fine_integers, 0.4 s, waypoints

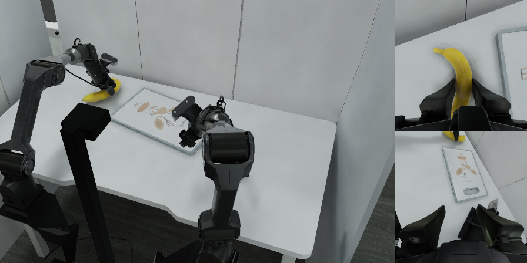R 299 -122 167, 50 44 -74, 85 -42 32, 67. L 550 334 23, 29 -11 -95, -34 -94 1, 35. Camera -589 -472 1029, 69 26 -67, 35 -94 0
29924,-12235,16655,-23399,-16501,-10921,6690,54984,33389,2319,29963,-5166,4772,3456

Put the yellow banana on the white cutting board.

27955,-20636,19145,-25513,-12741,-10630,6408,52730,23382,8391,30102,-4737,4658,0
